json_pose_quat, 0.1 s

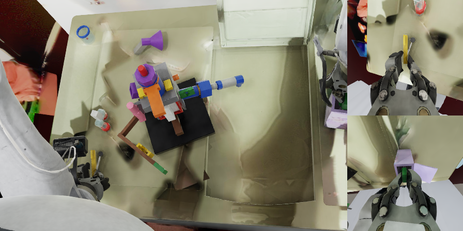R 397 -343 118, -2 0 -100, -15 -99 1, 10. L 231 197 27, 50 28 -82, 23 -96 -19, 10. Camera 105 -205 847, 31 25 -92, 11 -97 -23
{"right": {"position": [0.397, -0.343, 0.118], "rotation": [0.003, 0.997, -0.076, -0.009], "gripper": 0.010}, "left": {"position": [0.231, 0.197, 0.027], "rotation": [0.122, -0.950, -0.085, -0.275], "gripper": 0.010}}

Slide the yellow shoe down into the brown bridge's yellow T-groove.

{"right": {"position": [0.398, -0.344, 0.137], "rotation": [0.003, 0.997, -0.077, -0.006], "gripper": 0.000}, "left": {"position": [0.232, 0.198, 0.042], "rotation": [0.121, -0.950, -0.085, -0.275], "gripper": 0.000}}
